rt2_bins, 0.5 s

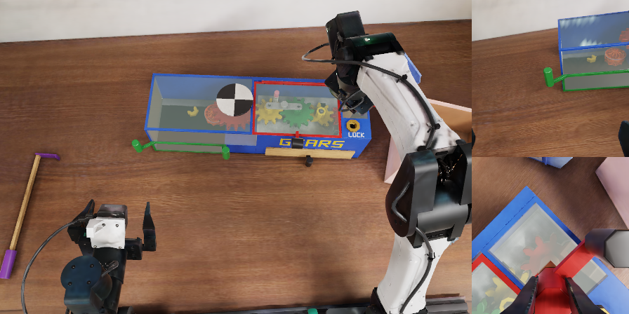R 447 -244 143, 22 -29 -93, -78 -63 1, 20. L 225 241 170, 96 -3 -29, -7 -99 -13, 99. Camera 28 23 885, 37 -1 -93, -5 -100 -1

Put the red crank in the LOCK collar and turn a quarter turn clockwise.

0 131 129 150 121 124 128 239 128 128 128 128 128 128 1
